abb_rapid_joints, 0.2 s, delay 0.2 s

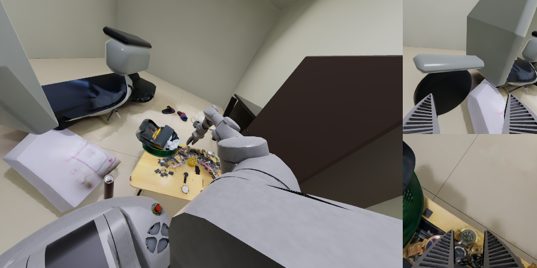R joints -2 -66 -42 -39 26 -63 48, 432 -709 43, 19 -5 -98, -22 -97 0, 48. L joints 122 -17 -12 -166 -19 28 -14, 347 259 234, 94 -3 -34, 9 -94 32, 119. Base. Head -52 45. Camera 38 -29 653, 39 -77 -51, -66 -62 43
T_ROB_R: MoveAbsJ [-2.2,-65.9,-42.1,-38.8,26.3,-62.6,47.9], vmax, fine, tool0;
T_ROB_R: g_MoveTo 48.4;
T_ROB_L: MoveAbsJ [121.9,-16.9,-12.0,-165.8,-19.3,28.0,-13.8], vmax, fine, tool0;
T_ROB_L: g_MoveTo 119.2;
Set_base [0.0,0.0,0.0];
Set_head [-51.7,45.4];

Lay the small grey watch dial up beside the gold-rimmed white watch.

T_ROB_R: MoveAbsJ [-1.8,-63.6,-42.6,-34.5,25.7,-59.8,47.7], vmax, fine, tool0;
T_ROB_R: g_MoveTo 48.1;
T_ROB_L: g_MoveTo 119.1;
Set_base [-0.1,0.0,0.0];
